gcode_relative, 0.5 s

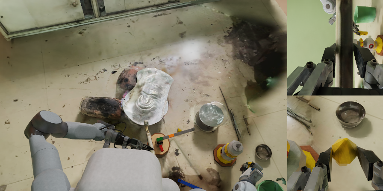R 264 -643 131, 54 -45 -71, -64 -77 0, 38. L 287 -79 280, -27 -96 0, 0 0 -100, 26. Camera -7 -37 1476, 45 1 -89, 5 -100 2

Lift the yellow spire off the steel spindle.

T1 G91 G1 X6.9 Y-6.6 Z-57.8 A-0.1 B0.1 C0.1 S0.3
T2 G91 G1 X0.0 Y0.0 Z0.0 A0.0 B0.0 C0.0 S0.0
